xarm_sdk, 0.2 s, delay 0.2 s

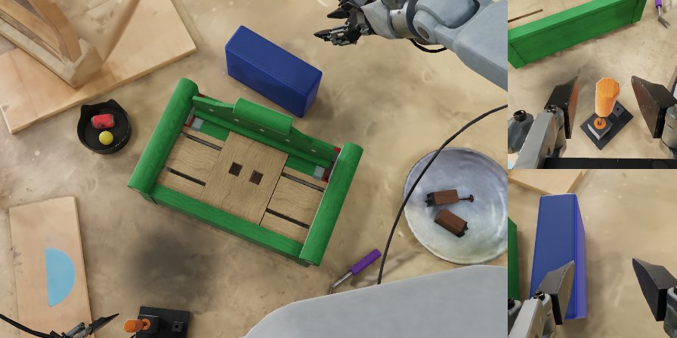R 654 -204 251, 47 48 -74, 71 -71 -1, 52. L 133 285 272, 39 -66 -64, -87 -50 -1, 45. Camera 109 56 1221, 26 -5 -96, -20 -98 0
right.set_servo_cartesian([654.0, -204.0, 250.5, -179.3, -42.0, 44.5])
right.set_gripper_position(437)
left.set_servo_cartesian([133.1, 285.4, 272.2, -179.5, -50.0, -60.4])
left.set_gripper_position(381)

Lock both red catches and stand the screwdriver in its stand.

right.set_servo_cartesian([654.1, -204.1, 250.7, -179.3, -41.9, 44.5])
right.set_gripper_position(435)
left.set_servo_cartesian([135.7, 274.7, 227.3, -178.5, -49.8, -61.8])
left.set_gripper_position(389)
